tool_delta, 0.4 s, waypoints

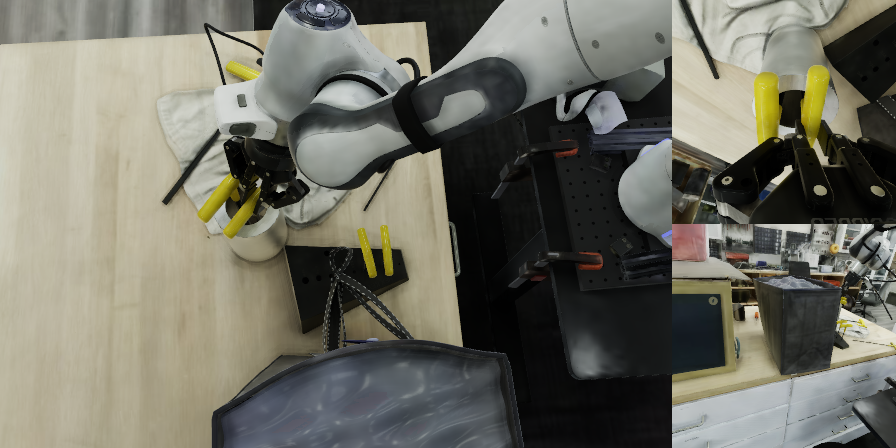R -120 943 317, -31 90 -32, 79 5 -62, 19. Camera 1131, 0 96 29, 100 0 0

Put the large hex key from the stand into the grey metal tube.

R500500500500500500513
